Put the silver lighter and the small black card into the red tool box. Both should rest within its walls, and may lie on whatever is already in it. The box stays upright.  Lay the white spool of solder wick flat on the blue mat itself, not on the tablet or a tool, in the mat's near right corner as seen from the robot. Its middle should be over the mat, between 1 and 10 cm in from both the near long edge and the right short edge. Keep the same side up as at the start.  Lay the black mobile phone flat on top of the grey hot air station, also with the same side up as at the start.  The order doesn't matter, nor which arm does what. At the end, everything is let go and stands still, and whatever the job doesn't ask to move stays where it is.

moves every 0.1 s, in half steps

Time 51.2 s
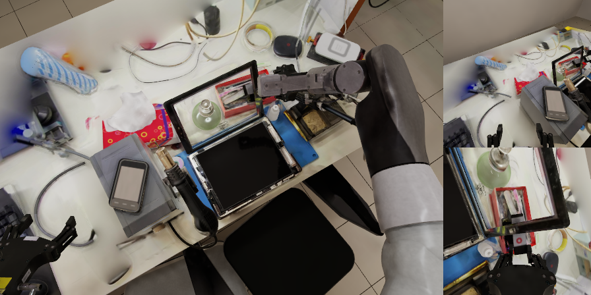C576 R537669338452581534491457590028e569597239 L429628252502571570600501496068e358569168

R496504497
R496506499500496500490
R494504499
hold
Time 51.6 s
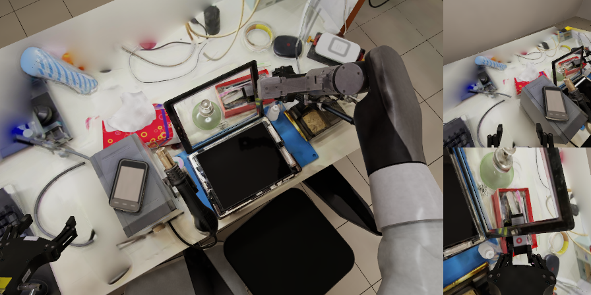C576 R536670337451581533489456589028e568598239 L429628252502571570600501496068e358569168

hold
R500500500500500500514
R500498500500500500508
R502498500500500500505
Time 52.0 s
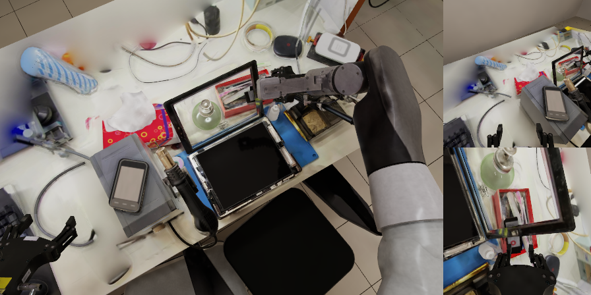C576 R536670337451581533488456589036e568598239 L429628252502571570600501496068e358569168

R502500500
hold
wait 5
R500488498500498498500
R501476496502494498500
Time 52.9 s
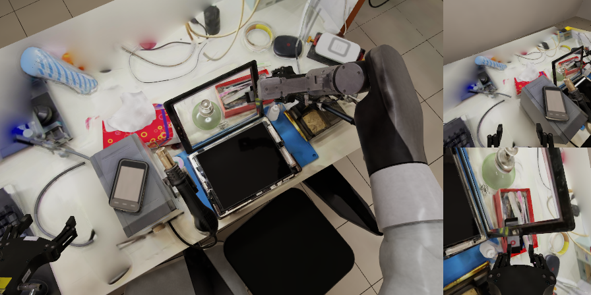C576 R537669337452581532487457589036e569597239 L429628252502571570600501496068e358569168

R501468490503484492500
R501468480502474486500
R497472478504468485500
R499478478506466485500
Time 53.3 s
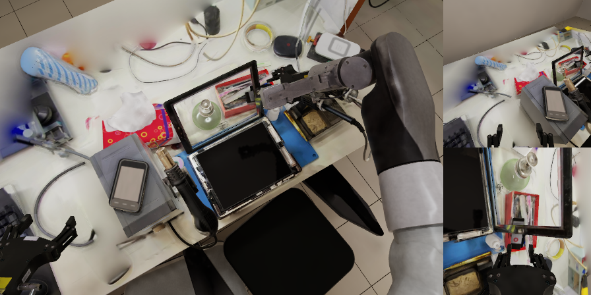C576 R537664333454585525465457583036e570593239 L429628252502571570600501496068e358569168

R497486478506466485500
R494488481506466485500
R492492481506466485500
R490494481506466485500
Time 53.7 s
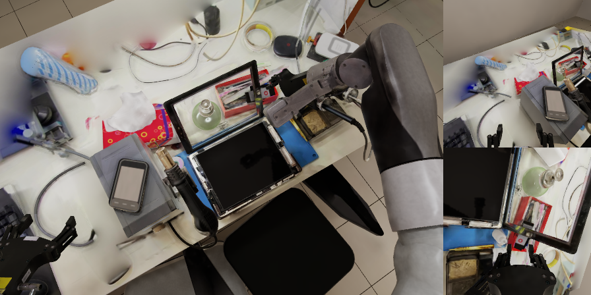C576 R537662328459590518441459570036e570591239 L429628252502571570600501496068e358569168

R487496479508466487500
R486496482508466487500
R488496481509466489500
R486496484511466489500
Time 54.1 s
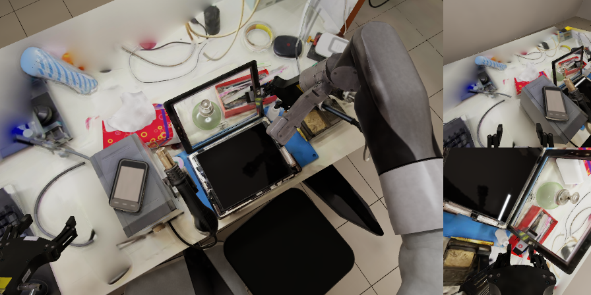C576 R535662324464592514422462550036e571590239 L429628252502571570600501496068e358569168

R488498483511466489500
R486498482509464491500
R484498482511464491500
R484500484511464493500
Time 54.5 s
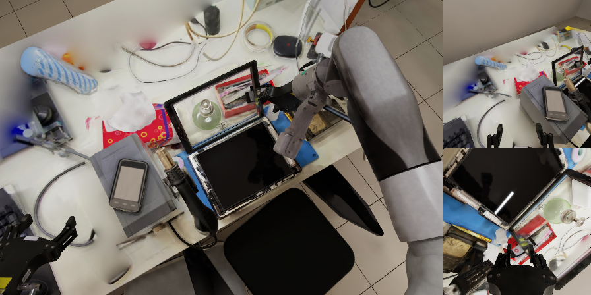C576 R533662321469594512409467524036e573589238 L429628252502571570600501496068e358569168

R484500482511466495500
R486500484511468495500
R486500482509466495500
R484500482509466495500
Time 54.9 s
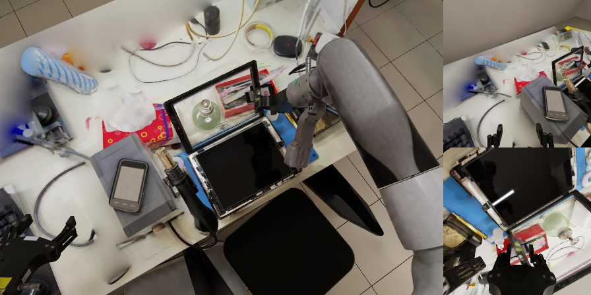C576 R531662317471595512404471498036e575589236 L429628252502571570600501496068e358569168

R484500482512468497500
R484502482512466499500
R486504482510466499500
R486500484512466497500
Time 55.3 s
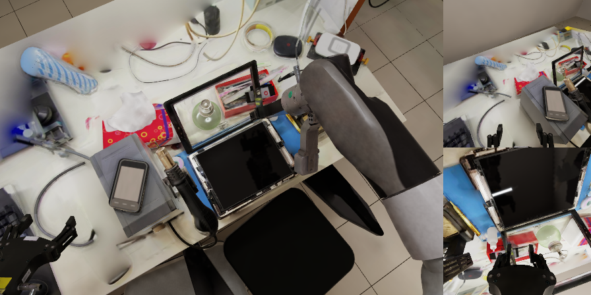C576 R528663314470595513408475471036e577588234 L429628252502571570600501496068e358569168

R486498484512468499514
R484500484512468500514
R484502482512466500510
R483502480512464500500
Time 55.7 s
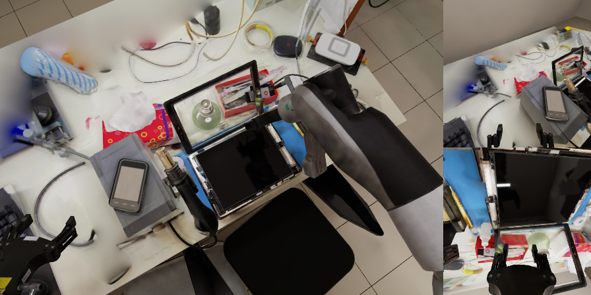C576 R525664311467594514418479447050e580587232 L429628252502571570600501496068e358569168

R484500482512462502500e509478493
R484500482512464502500e507478493
R486500484512466500500
R482500482510464503500
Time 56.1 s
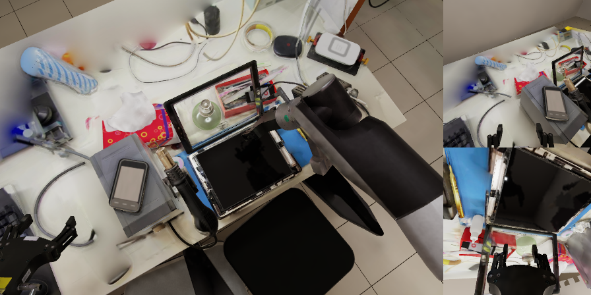C576 R522664307463592513435484425050e582584230 L429628252502571570600501496068e358569168

R481502480511464505500
R483502480511464507500
R483502480509464507500
R481502480509464507500
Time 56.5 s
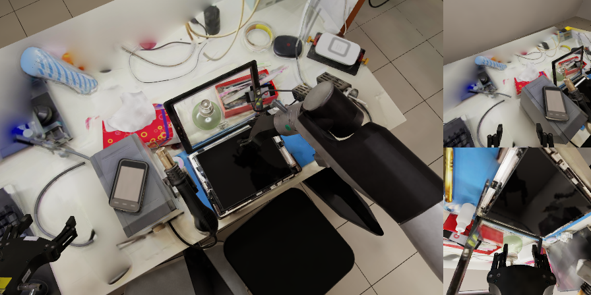C576 R518665303456589509458488410050e583584229 L429628252502571570600501496068e358569168

R479504480509464507500
R481506478509466507500
R481506478507468507500
R479508476505468507500
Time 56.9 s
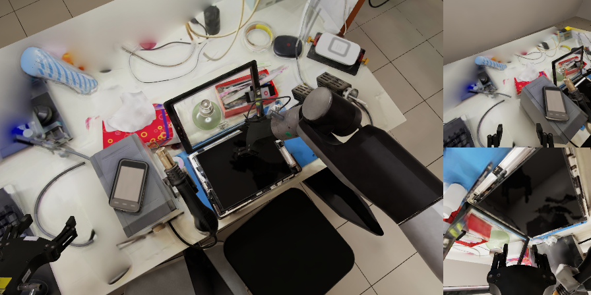C576 R514665299449586503483493402050e583584229 L429628252502571570600501496068e358569168

R486506484505478505500
R484506484502480504500
R479506478503476506500
R477508481503476506500
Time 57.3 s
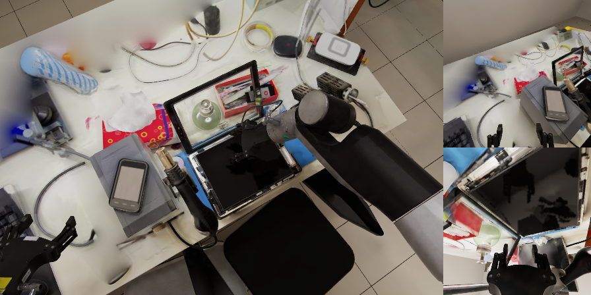C576 R511666296446584497499496400050e582584231 L429628252502571570600501496068e358569168

R477510481502480504500
R475508481502482504500
R473508479500482504500
R473510479500482504500e484490514
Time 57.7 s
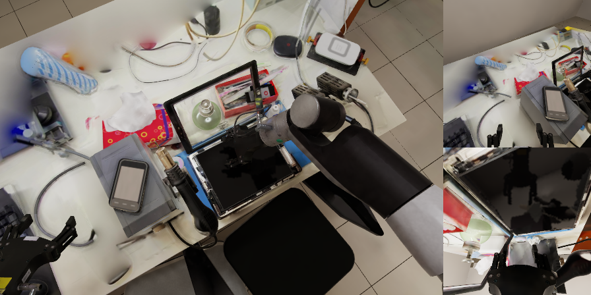C576 R506668292444582491512497401050e580585232 L429628252502571570600501496068e358569168

R480508484500486504500e486488514
R479504493502490502500
R473504493502492502500
R470506488500490502500
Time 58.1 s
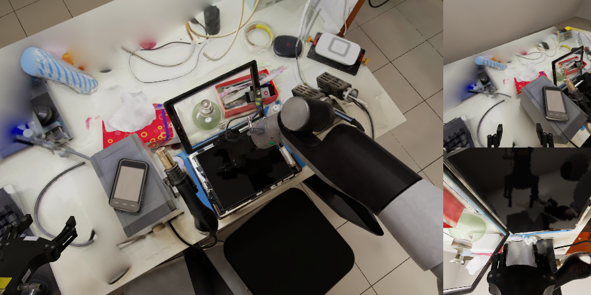C576 R502669290444582488519499402050e577584235 L429628252503571570600501496068e358569168

R470510486500490502500
R470510488502490502500
R470508490502492502500
R468508488500492502500e480492515
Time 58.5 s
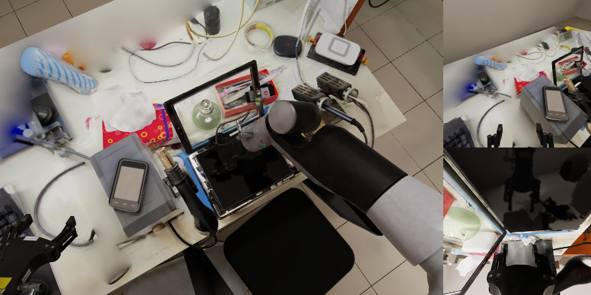C576 R496671288443581486524500403050e574584237 L429628252503571570600501496068e358569168

R468508486500490502500e478490517
R483504494502494500500
R482502498502496500500
R473506497
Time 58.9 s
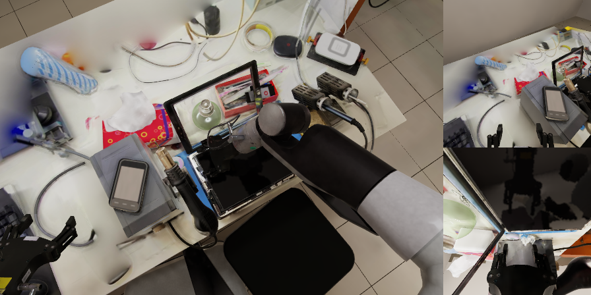C576 R492672287444581484528501404050e571583239 L429628252503571570600501496068e358569168

R469510496502496498500
R469510496
R467508496502494500500
R467508496
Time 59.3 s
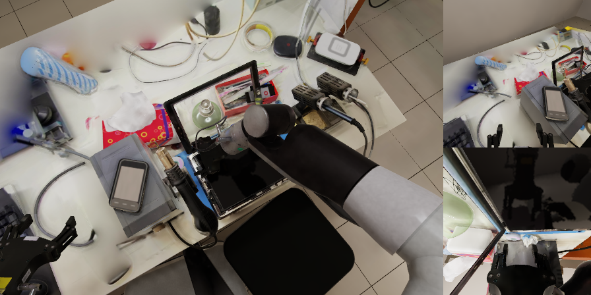C576 R486674287445582484530502405050e567584241 L429628252503571570600501496068e358569168

R469508498502496500500e472492516
R471508498e472490516
R482502500
R482502500502496498500
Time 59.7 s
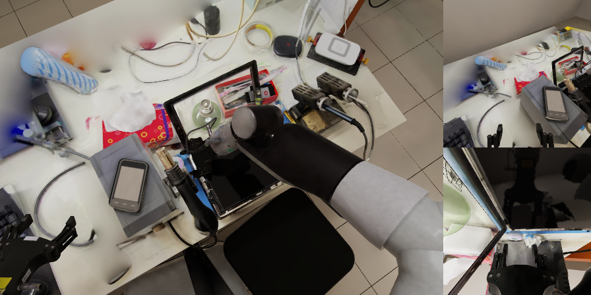C576 R482676287446582484531502405050e563583243 L429628252503571570600501496068e358569168

R480506501
R478506499
R480506499
R480504501502498500500
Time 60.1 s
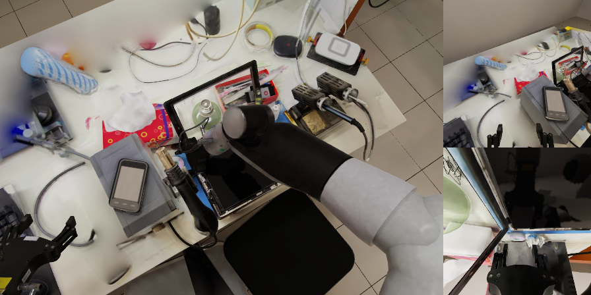C576 R478677287447583484532502405050e560583245 L429628252503571570600501496068e358569168

R482504500
R484504500
R486504500500498498500
R486502498
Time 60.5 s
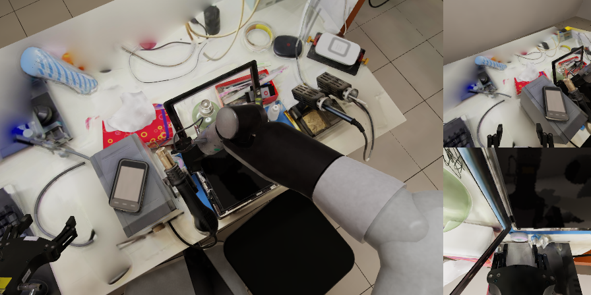C576 R476678287448584484533503406050e558584246 L429628252503571570600501496068e358569168

R486502498
R488502498502498500500
R488502500
R488500498
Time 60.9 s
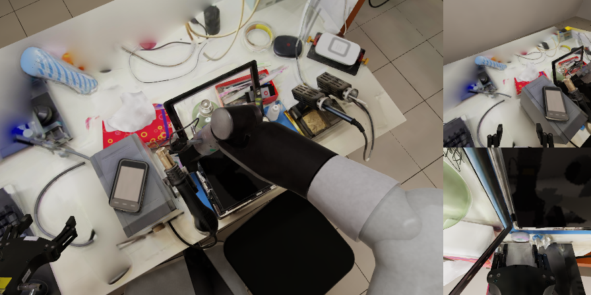C576 R474678287448584484534504406050e557584246 L429628252503571570600501496068e358569168

R488502500e487492506
R490502499e487492506
R492502499
R490500499
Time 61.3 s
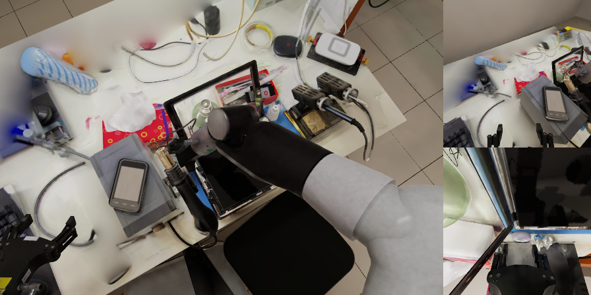C576 R472679287448584484534504406050e555583247 L429628252503571570600501496068e358569168

R488500500502498498500
R488502500
R490502499
R494502501
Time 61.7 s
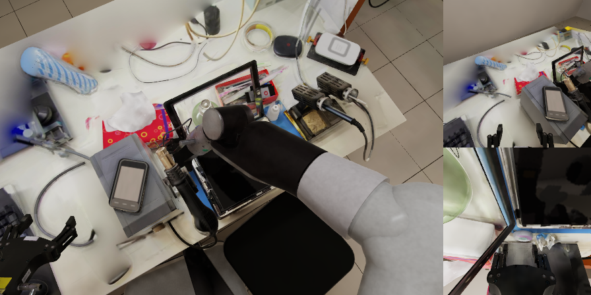C576 R471679287449585485534504406050e553583248 L429628252503571570600501496068e358569168

R496502499
R498500498
hold
R498500498
R498500496
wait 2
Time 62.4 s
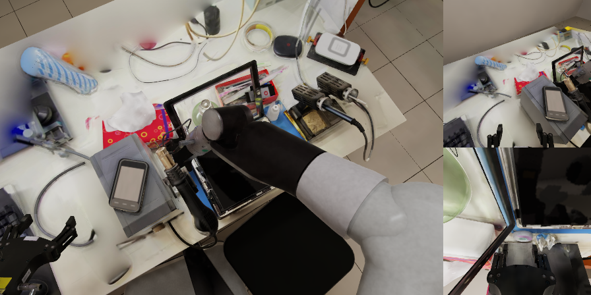C576 R471679287449585485535504406050e553583248 L429628252503571570600501496068e358569168

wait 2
R498504498500500498500
R498510496500500496500
R498512496501498494500
R501512496501498494500
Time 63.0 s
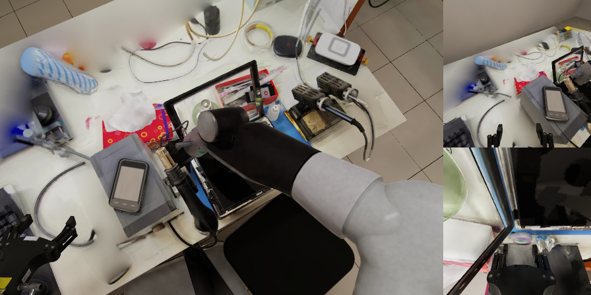C576 R470681286452586484535503406050e551583248 L429628252503571570600501496068e358569168

R500510498499500494500
R500508498
R502508498500500496500
R506510499501500494500
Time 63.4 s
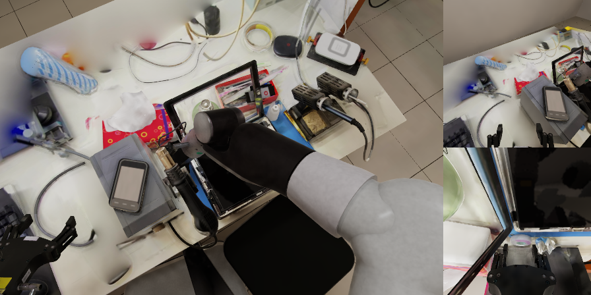C576 R470682286454588485535502406050e550583248 L429628252503571570600501496068e358569168

R506510501
R506508501500500496500
R506508503499500494500
R506508501
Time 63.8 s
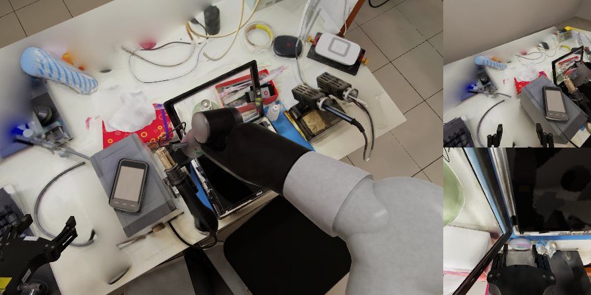C576 R471684286457589485535501406050e549583249 L429628252503571570600501496068e358569168

R506508501500500496500
R506510501501502494500
R506510501501502494500
R504506500
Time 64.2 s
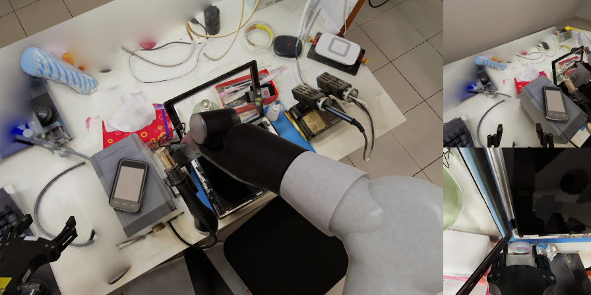C576 R471685287459590485534500406050e548583249 L429628252503571570600501496068e358569168

R504504500500500498478
R504502500500500498478
R504502501500500498485
R504504501500500498485
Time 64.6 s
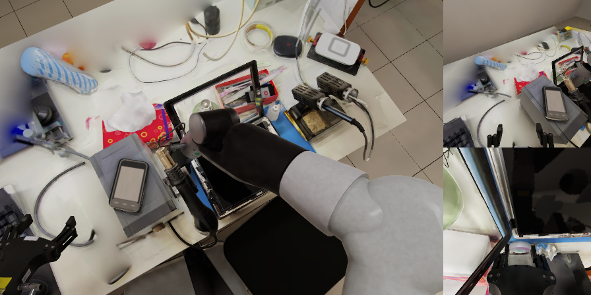C576 R471685287460590485534500406044e548583249 L429628252503571570600501496068e358569168

R504504501500500498485
R504502500
R504502500
R504502500
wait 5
R496488497499498508490
R487474496500496516490
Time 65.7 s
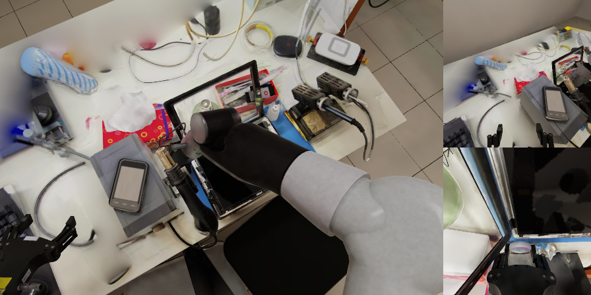C576 R471684286458589484535500406044e549583249 L429628252503571570600501496068e358569168

R490466501501498520490
R493464511500502518490
R509472509498504512490
R518478500495502509490
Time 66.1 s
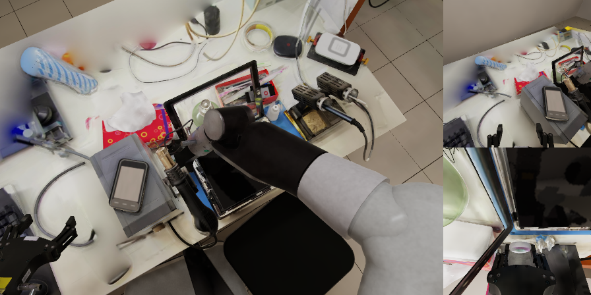C576 R472680287449584484534502406044e554583247 L429628252503571570600501496068e358569168

R518484498495502505490
R518486500495504505490
R520486501493504507490
R525486503493506507490
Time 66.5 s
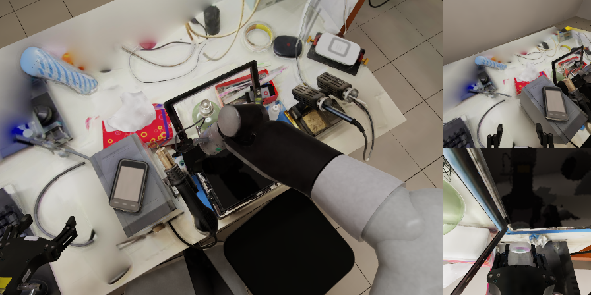C576 R477678286446582481532499405044e558583246 L429628252503571570600501496068e358569168

R525488505493506505490
R525488503493506505490
R525488505493506507490
R519490506495504507490
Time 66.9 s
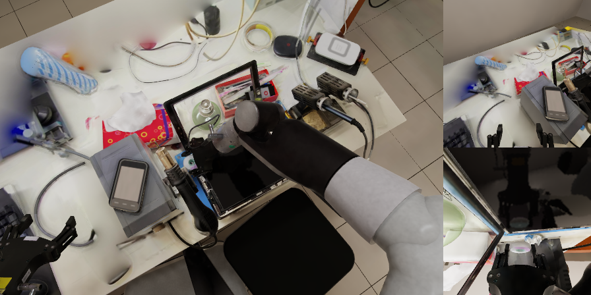C576 R483676286443579478528494404044e561584244 L429628252503571570600501496068e358569168

R519492508495508505490
R521492505495510505490
R527492509495512505490
R527492507495512505490
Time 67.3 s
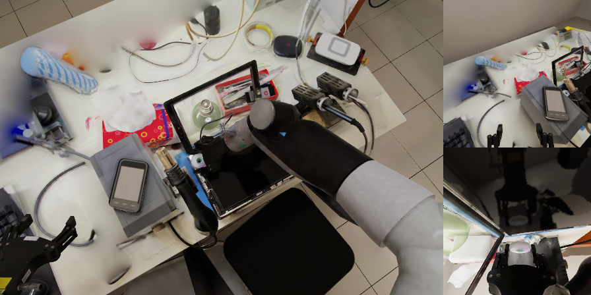C576 R488676288440577479521491403044e565584243 L429628252503571570600501496068e358569168

R527494507494510503490
R525492505494510503490
R517494506496508502490
R517496508498512502490
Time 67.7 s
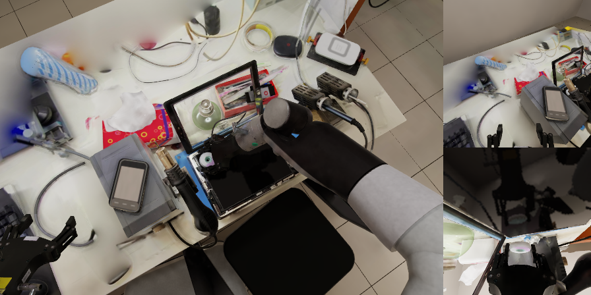C576 R493675288438576481515488402044e568584241 L429628252503571570600501496068e358569168

R521496509498516500490
R526496511498518500490
R526496511500520500490
R515496506500512500490
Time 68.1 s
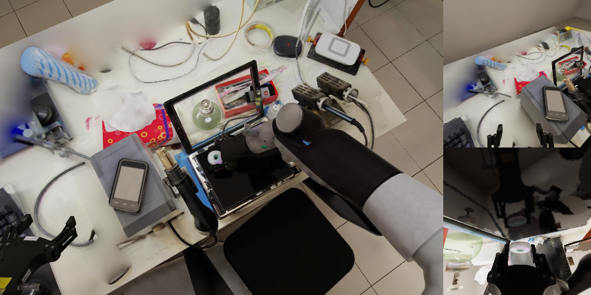C576 R498676290437576488502486401044e573584237 L429628252503571570600501496068e358569168

R515494506500514500490
R520496512500520498490
R526498511500524496490
R515496508502516498490
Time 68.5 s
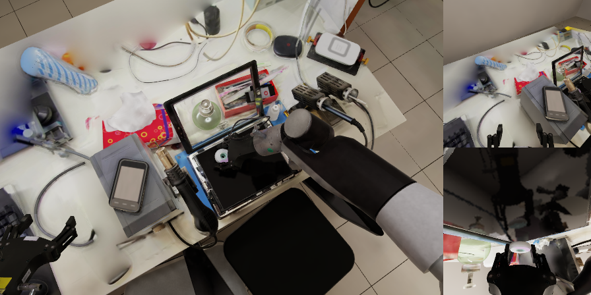C576 R503677292438578496488486402044e578583234 L429628252503571570600501496068e358569168

R515496508502516498490
R522498511501522496490
R523498509501524496490
R523496509502524498490
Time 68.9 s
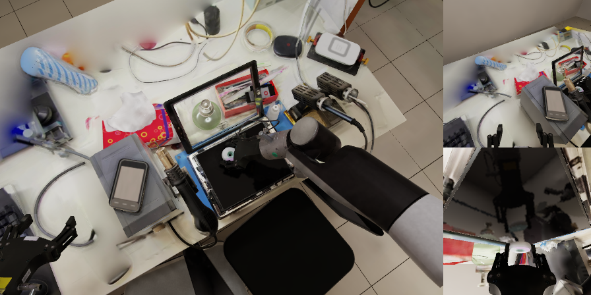C576 R508678293441581506472487405044e582583230 L429628252503571570600501496068e358569168

R523496509502524498490
R525496509501524496490
R523494509501524496490
R523492509502522498490
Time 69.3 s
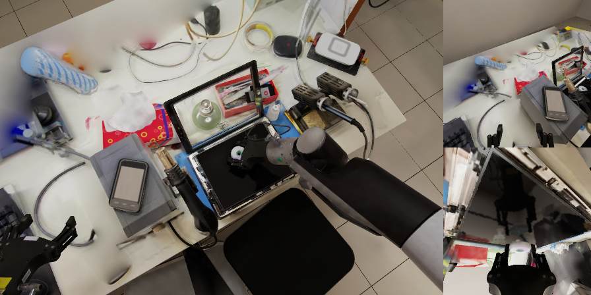C576 R514679295447583517455489411044e586583226 L429628252503571570600501496068e358569168

R523492509502522498490e521510473
R515492508502516498490e516510480
R517496504502516500490
R523496505502520498490
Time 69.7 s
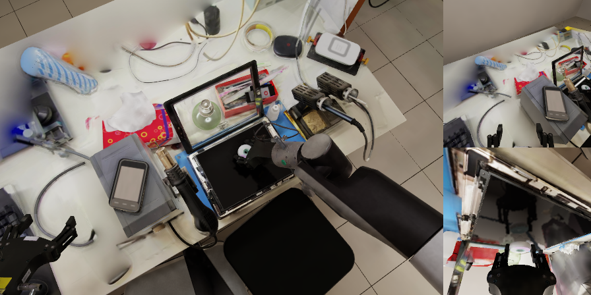C576 R519678296452584524443491418044e589584222 L429628252503571570600501496068e358569168

R527494505502520498490
R521492505502516500490
R523492505502516498490
R523492505504518498490
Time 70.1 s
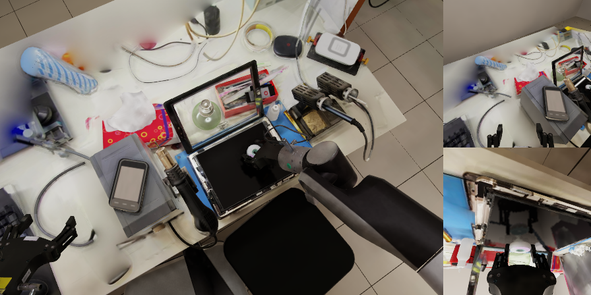C576 R525678296458585531433494426044e592584218 L429628252503571570600501496068e358569168

R523492505504518500490
R527492505502516498490
R519492504502512498490
R517490506502510500490
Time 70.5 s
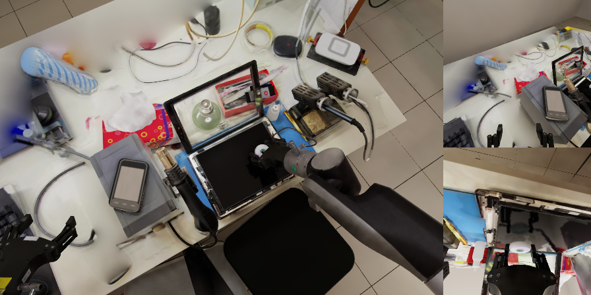C576 R530678297463586536425496434044e594584215 L429628252503571570600501496068e358569168

R521490505504512500490
R527490505504514500490
R525490503502512500490
R527490505504514498490
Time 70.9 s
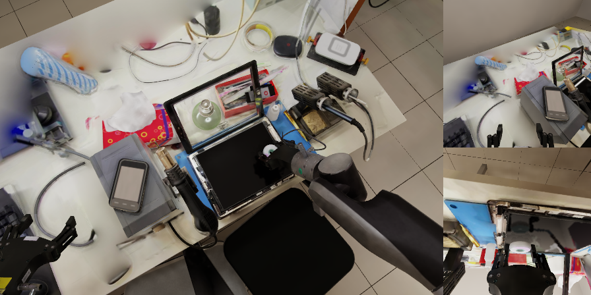C576 R536678297469586540419498441044e596584212 L429628252503571570600501496068e358569168

R523490507504512500490
R523492503502510500490
R527490505504510498490
R527490505504510498490
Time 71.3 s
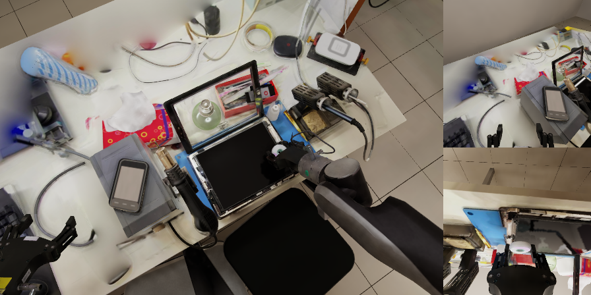C576 R542677297474586543415501447044e597584209 L429628252503571570600501496068e358569168

R527490505502510500490
R527490505502510500490
R527490505504510498490
R525492505504508498490
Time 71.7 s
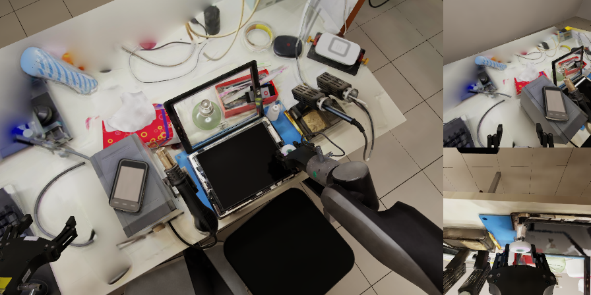C576 R548677297479586546412503453044e598585206 L429628252503571570600501496068e358569168

R525492505502508500490
R517492504502506500490
R517496506502506498490
R519500508500508498490
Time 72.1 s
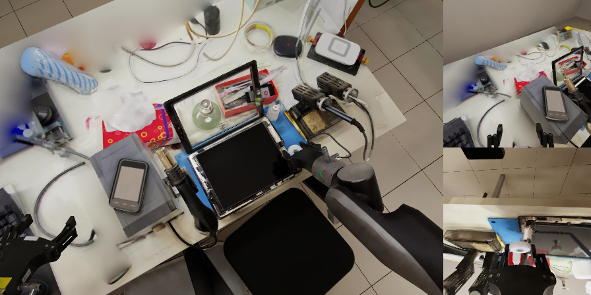C576 R552677297482587547410504457044e599585204 L429628252503571570600501496068e358569168

R521502507498508496490
R519502506498506496490
R515502506498504498490
R515502506498506498490
